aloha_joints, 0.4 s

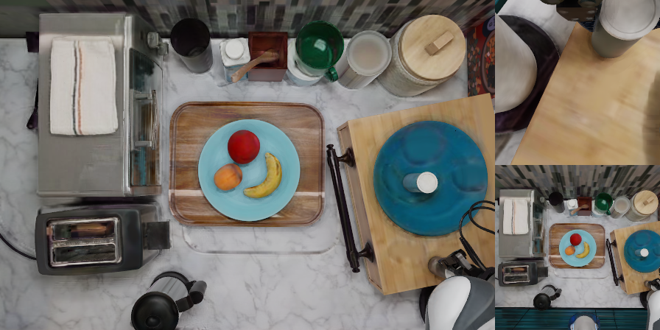R joints -38 -6 -12 -135 -3 129 8, 316 -368 195, 0 0 -100, 82 57 0, 42. Camera 499 49 1082, 4 0 -100, -1 -100 0
[-0.657, -0.105, -0.207, -2.358, -0.046, 2.245, 0.132, 0.48]

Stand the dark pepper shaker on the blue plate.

[-0.652, -0.111, -0.191, -2.290, -0.044, 2.172, 0.148, 0.03]
